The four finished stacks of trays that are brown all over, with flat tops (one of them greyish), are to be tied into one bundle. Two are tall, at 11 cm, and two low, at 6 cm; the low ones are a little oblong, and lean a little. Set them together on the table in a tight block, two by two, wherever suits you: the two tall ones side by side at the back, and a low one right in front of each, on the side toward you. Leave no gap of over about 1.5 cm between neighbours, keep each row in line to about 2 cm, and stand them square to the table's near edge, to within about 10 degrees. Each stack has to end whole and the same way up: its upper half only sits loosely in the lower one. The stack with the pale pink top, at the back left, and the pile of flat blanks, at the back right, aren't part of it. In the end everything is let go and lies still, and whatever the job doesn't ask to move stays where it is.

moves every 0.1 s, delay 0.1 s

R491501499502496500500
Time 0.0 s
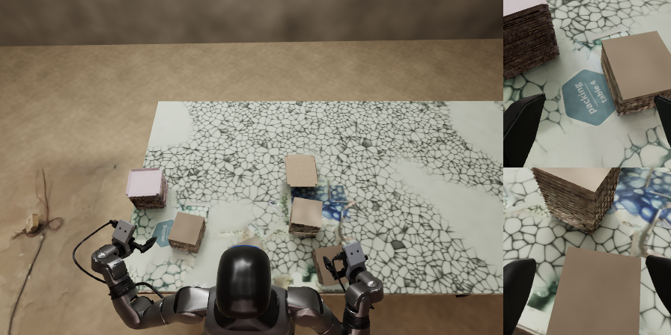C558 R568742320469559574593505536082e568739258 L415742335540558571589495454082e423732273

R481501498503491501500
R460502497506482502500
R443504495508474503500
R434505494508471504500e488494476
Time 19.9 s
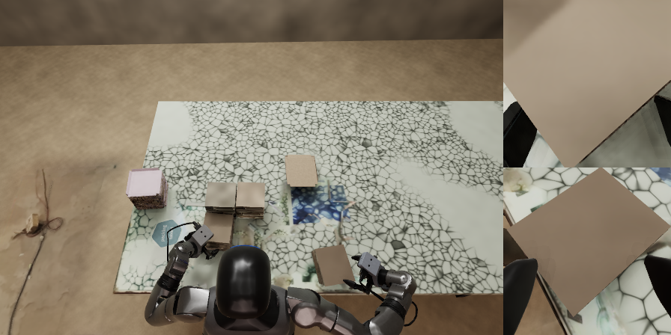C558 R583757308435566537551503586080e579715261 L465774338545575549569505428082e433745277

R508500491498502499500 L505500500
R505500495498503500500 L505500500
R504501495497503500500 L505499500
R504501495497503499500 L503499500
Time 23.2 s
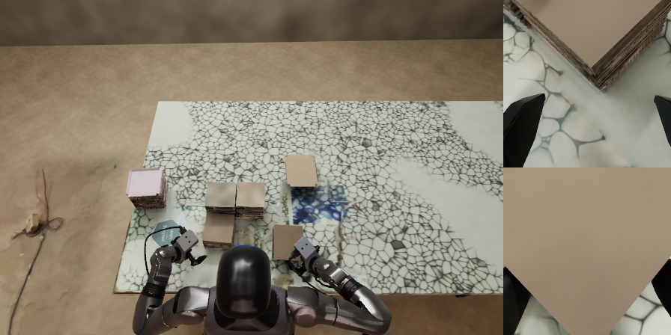C558 R536771330453570553575500566080e580720274 L456768331553572544563500423082e428739268

R451509502494498500500
R452509502494498500500
R454507504495497499500
R457507507496497498500
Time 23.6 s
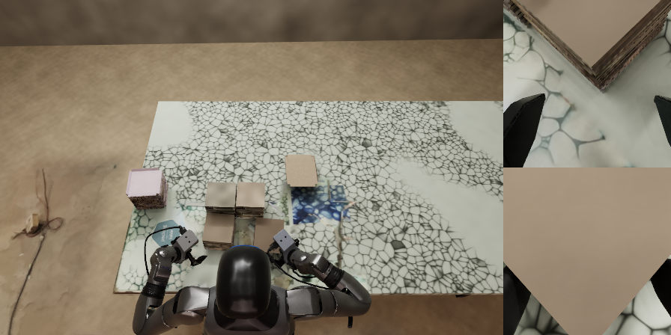C558 R518772334452571552576504565080e573735287 L456768331553572544563500423082e428739268

R463505507497497497500
R468504507498498498500
R478502504
R484500503
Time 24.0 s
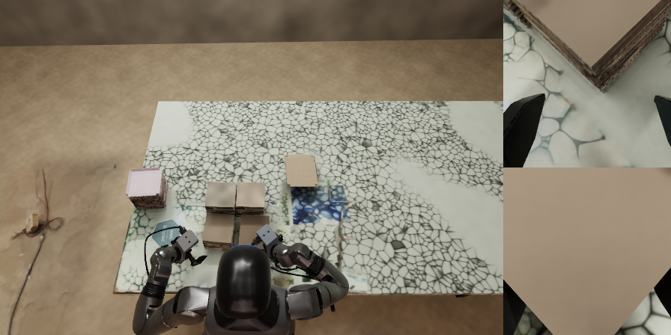C558 R508774337453573549576505565080e564742296 L456768331553572544563500423082e428739268

R490498501502497499500
R492496501502497500500
R493495500502497501500
R493494501503497501500
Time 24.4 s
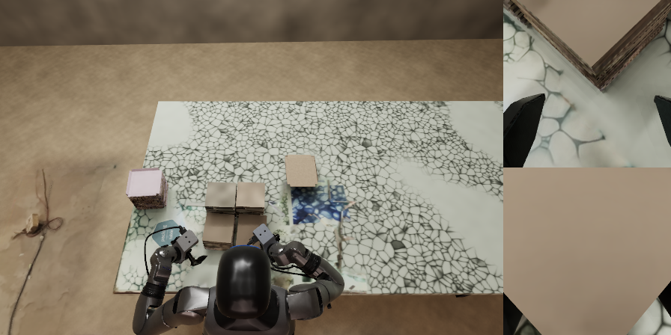C558 R507775338454575548576504565080e562743298 L456768331553572544563500423082e428739268

R493494501503497501500
R493494501503497501500
R494495500502498501500
R496496501
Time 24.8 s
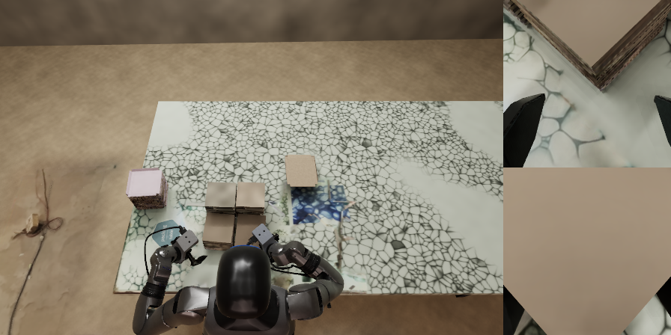C558 R505774337453574548575505567080e562743298 L456768331553572544563500423082e428739268

R498497501
hold
hold
hold
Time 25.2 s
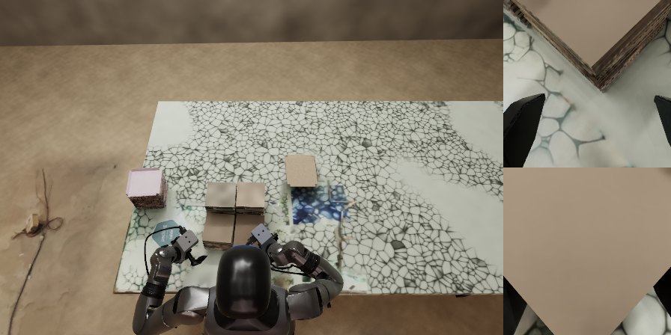C558 R505774337452573548574504567080e563743298 L456768331553572544563500423082e428739268

hold
R504500496499500501500
R508501491498499502500
R523500478496498505500
R535499468494498507500
R532495474498498506500
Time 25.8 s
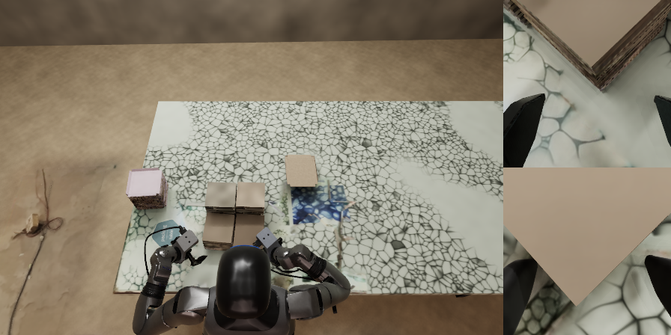C558 R514776329450575542573511567080e569739292 L456768331553572544563500423082e428739268

R519490485502498505500
R509492497503499503500
R505496501
R501499502
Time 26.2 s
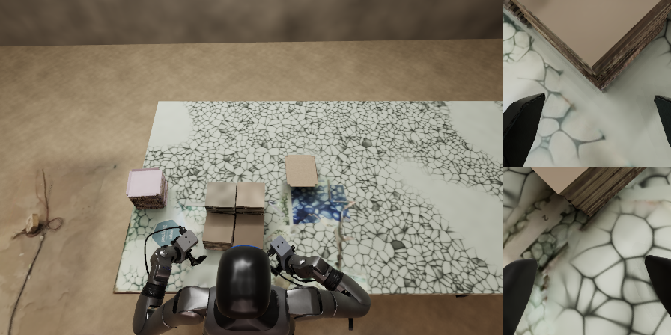C558 R518773326445572542571514569080e576733283 L456768331553572544563500423082e428739268

R503501500
R503501500
R503502500
R502502499
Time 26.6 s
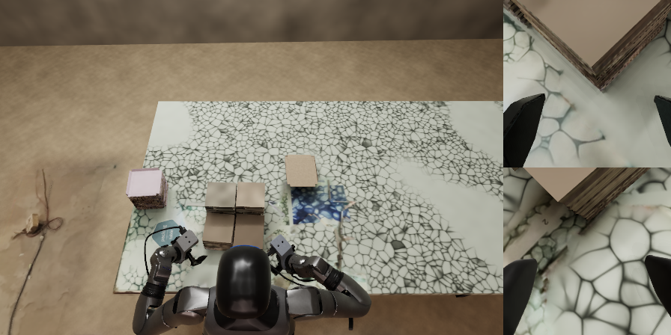C558 R518773326445572543571514569080e576733283 L456768331553572544563500423082e428739268

R502502499
hold
hold
hold
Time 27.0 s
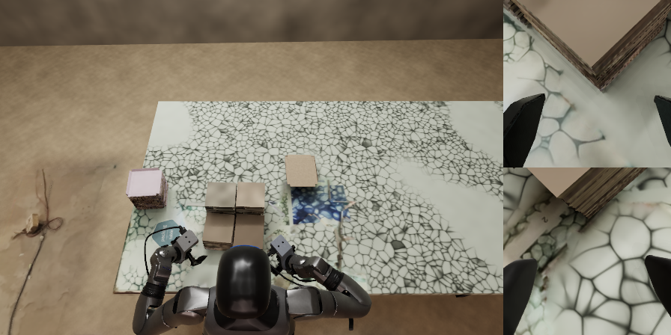C558 R518773326445572542571514569080e576733283 L456768331553572544563500423082e428739268

hold
hold
hold
hold
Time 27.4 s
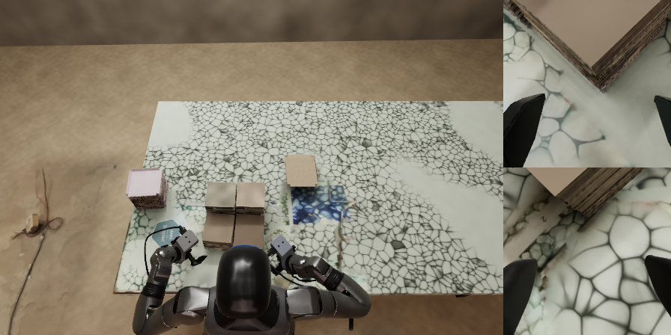C558 R519773326445572542572514568080e576733282 L456768331553572544563500423082e428739268

hold
hold
hold
hold
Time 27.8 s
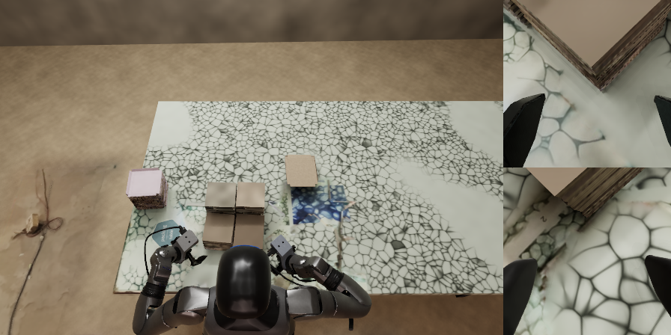C558 R519773326445572542572514568080e576733282 L456768331553572544563500423082e428739268

hold
hold
hold
hold
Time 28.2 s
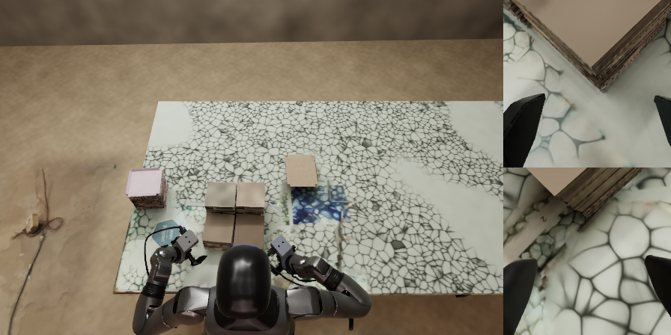C558 R519773326445572542572514568080e576733282 L456768331553572544563500423082e428739268

done
